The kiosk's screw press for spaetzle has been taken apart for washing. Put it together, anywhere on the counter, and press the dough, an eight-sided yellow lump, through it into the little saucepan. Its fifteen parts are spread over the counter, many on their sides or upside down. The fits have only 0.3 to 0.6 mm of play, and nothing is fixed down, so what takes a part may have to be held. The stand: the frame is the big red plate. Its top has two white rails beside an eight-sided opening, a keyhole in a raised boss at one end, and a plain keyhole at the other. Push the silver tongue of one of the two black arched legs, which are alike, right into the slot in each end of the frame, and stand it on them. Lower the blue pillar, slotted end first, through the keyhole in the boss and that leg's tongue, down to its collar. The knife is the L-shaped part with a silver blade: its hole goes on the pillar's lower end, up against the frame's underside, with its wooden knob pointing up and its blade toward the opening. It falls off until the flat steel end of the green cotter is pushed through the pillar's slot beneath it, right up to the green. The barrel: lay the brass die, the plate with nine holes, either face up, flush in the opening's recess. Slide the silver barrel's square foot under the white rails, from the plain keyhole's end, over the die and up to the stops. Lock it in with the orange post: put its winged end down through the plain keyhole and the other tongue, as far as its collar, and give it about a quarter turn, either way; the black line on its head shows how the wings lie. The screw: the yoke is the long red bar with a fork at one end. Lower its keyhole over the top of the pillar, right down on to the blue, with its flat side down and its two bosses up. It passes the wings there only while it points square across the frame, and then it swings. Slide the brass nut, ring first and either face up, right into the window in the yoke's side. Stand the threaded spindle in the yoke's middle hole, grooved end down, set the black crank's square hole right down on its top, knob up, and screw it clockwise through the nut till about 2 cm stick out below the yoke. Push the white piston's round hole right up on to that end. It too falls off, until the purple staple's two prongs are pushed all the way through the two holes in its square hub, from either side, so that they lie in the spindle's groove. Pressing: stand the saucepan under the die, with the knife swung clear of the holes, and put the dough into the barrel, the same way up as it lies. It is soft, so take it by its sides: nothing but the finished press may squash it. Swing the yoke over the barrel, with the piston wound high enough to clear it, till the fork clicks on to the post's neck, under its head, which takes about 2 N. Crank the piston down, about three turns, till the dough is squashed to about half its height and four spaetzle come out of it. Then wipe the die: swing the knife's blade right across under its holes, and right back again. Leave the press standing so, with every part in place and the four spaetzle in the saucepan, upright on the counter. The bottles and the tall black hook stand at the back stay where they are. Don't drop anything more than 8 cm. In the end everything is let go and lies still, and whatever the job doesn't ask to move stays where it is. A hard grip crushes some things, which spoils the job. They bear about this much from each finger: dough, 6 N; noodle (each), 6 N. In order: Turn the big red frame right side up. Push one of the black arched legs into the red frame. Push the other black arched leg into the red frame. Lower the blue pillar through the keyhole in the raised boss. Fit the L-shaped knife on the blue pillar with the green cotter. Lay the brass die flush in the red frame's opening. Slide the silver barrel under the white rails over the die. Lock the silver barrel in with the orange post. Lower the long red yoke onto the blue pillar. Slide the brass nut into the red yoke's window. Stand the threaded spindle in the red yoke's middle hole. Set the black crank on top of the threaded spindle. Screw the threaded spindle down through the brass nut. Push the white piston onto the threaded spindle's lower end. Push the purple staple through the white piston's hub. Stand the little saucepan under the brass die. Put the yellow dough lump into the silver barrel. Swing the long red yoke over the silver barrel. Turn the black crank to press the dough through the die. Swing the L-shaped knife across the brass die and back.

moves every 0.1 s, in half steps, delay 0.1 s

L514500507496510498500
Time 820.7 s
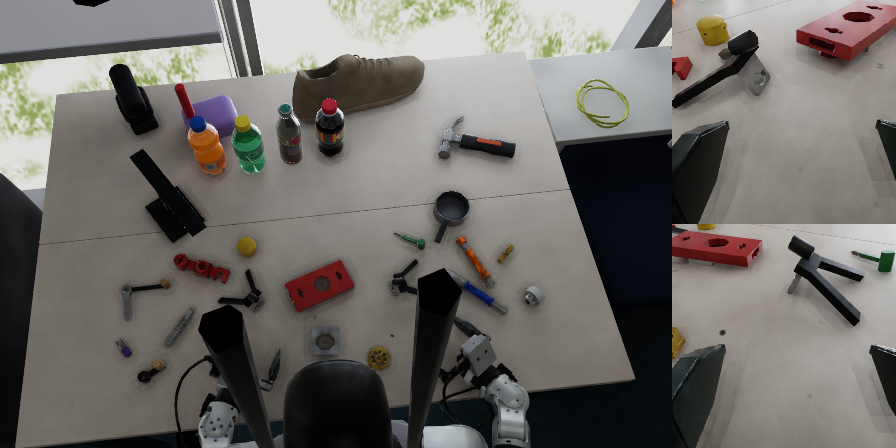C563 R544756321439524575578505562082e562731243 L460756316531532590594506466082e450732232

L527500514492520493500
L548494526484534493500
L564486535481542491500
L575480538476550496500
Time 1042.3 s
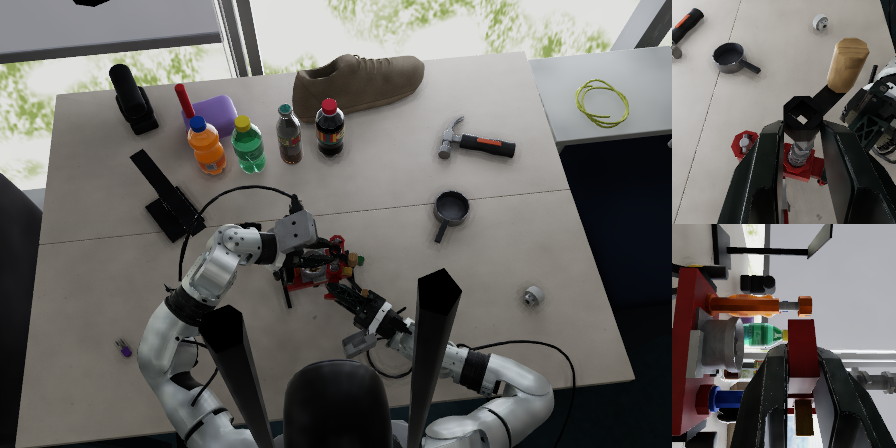C563 R493727335418497557501400497012e571718285 L496704341584552516517501402019e437693297

hold
hold
L500502496508504501490
L499504490516510503490
L499508492516510503490
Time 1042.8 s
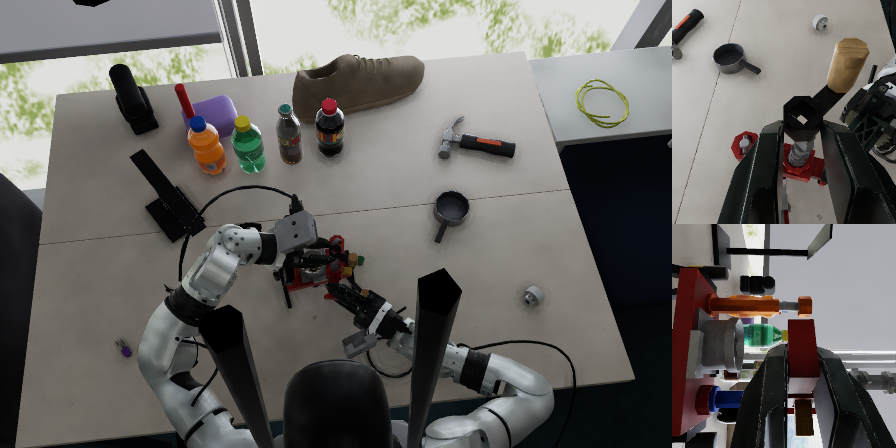C563 R493727335418497557501400497012e571718285 L497704340584551516514506401020e437693297

L498514496512508503490
L498518498506504500490
L498518500
L498514500
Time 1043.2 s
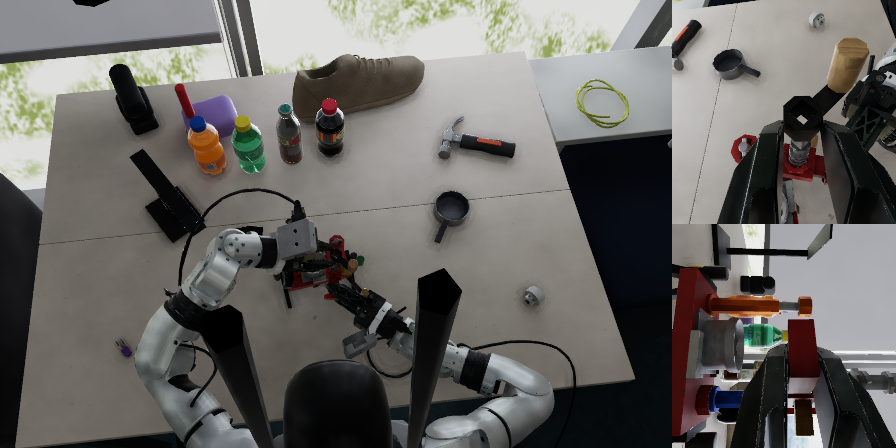C563 R493727335418497557501400497012e571718285 L497706339585551515511510401020e436694296

L498508502
L498508500
L498508500
L498508500
L498506502
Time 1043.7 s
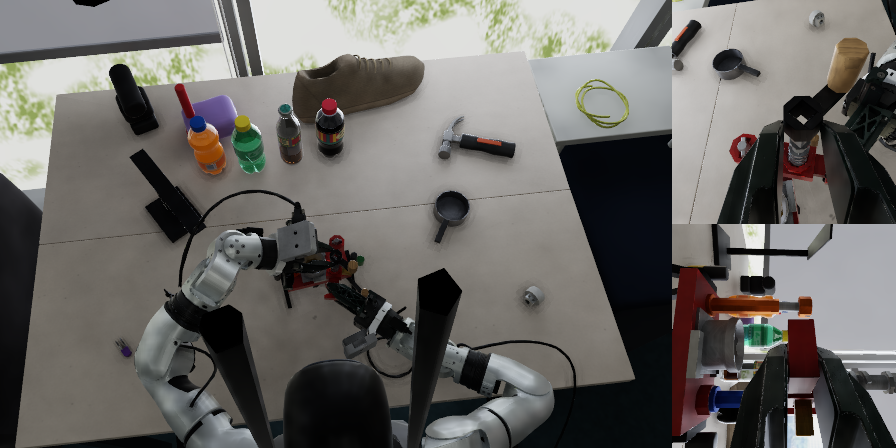C563 R493727335418497557501400497012e571718285 L497706339585551515511510401020e436695296

L498504502
L498504502
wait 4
L498504500
L498506502
L498510502
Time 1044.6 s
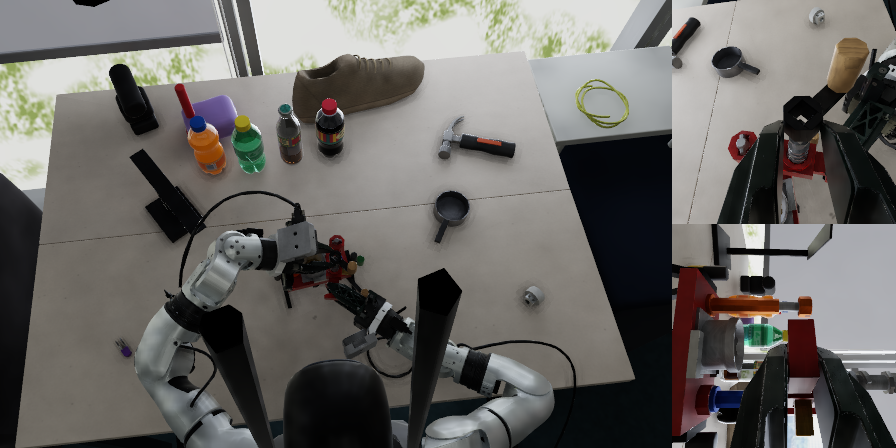C563 R493727335418497557501400497012e571718285 L496708340584551515512510401020e435695296

L500512502
L502512500
L502512502
L502512502
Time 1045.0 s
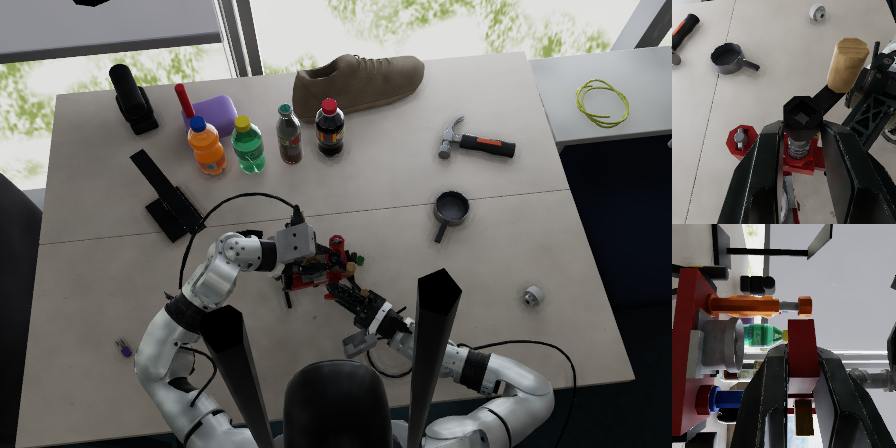C563 R493727335418497557501400497012e571718285 L496710340584552515512510401020e435697296

L502512502
L502508500
L502506500
L502504500
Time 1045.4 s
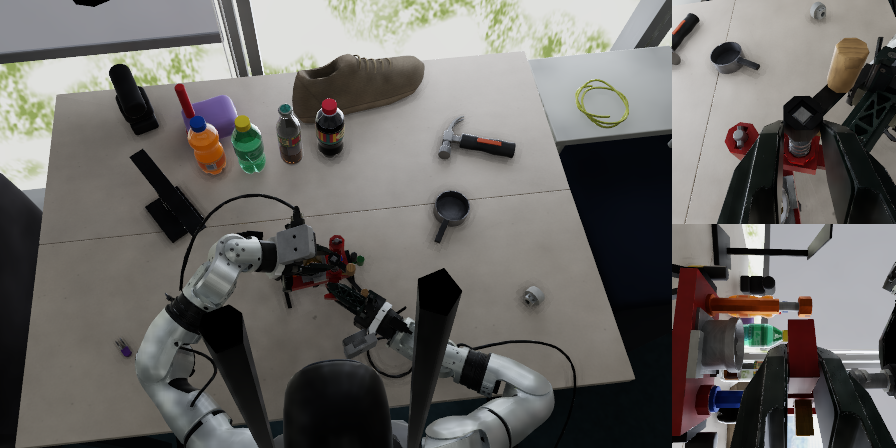C563 R493727335418497557501400497012e571718285 L496711340585551515511511401020e435697295

L502504500
L502504500
L500504500
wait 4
L500502500500498502514
L498502500500498502510
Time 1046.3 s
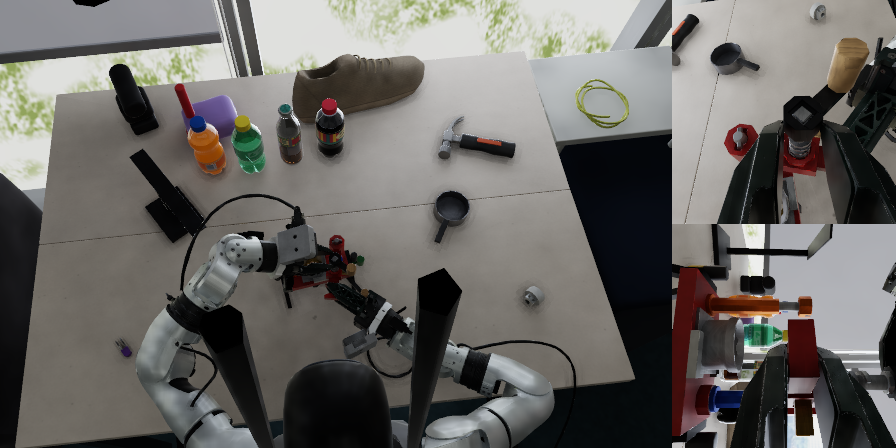C563 R493727335418497557501400497012e571718285 L496711340585551515511511401021e435697295

L498502500498498500507
L504492496
L504490498
L502490498
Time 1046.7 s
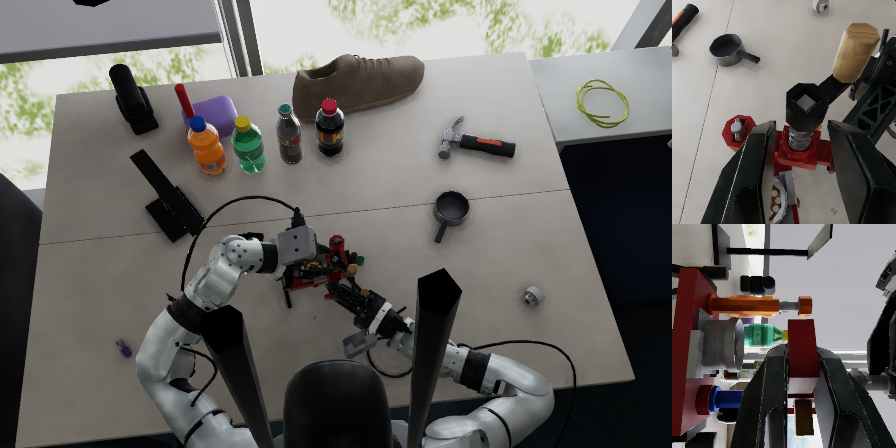C563 R493727335418497557501400497012e571718285 L496712340584552516513509401029e435697295

L490484497
L478476494
L472470494
L477468492
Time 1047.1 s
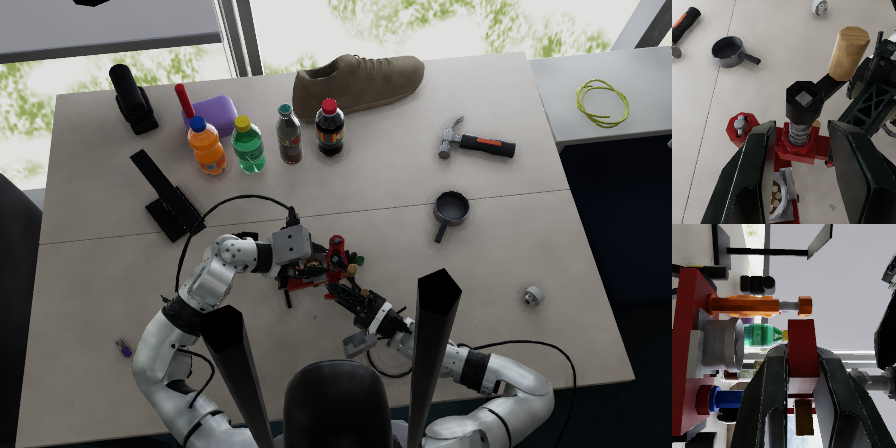C563 R493727335418497557501400497012e571718285 L492709339584552516513510401029e433696294

L495472486501498492500
L514476479499494486500
L537480467499484482505
L545486461499476480505
